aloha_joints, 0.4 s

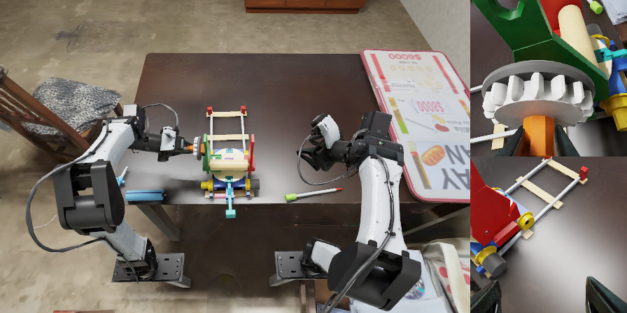R joints -20 69 66 -59 -45 -53, 288 -228 245, 55 56 -62, 71 -71 -1, 59. L joints 5 98 70 -54 60 104, 334 130 170, 14 -86 -49, -94 4 -34, 20. Camera -98 -2 843, 51 -2 -86, -2 -100 2
[0.079, 1.709, 1.229, -0.948, 1.051, 1.807, 0.20, -0.341, 1.205, 1.143, -1.024, -0.786, -0.921, 0.60]

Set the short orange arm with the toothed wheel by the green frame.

[0.070, 1.637, 1.118, -0.786, 1.059, 1.745, 0.00, -0.341, 1.205, 1.143, -1.024, -0.786, -0.921, 0.61]
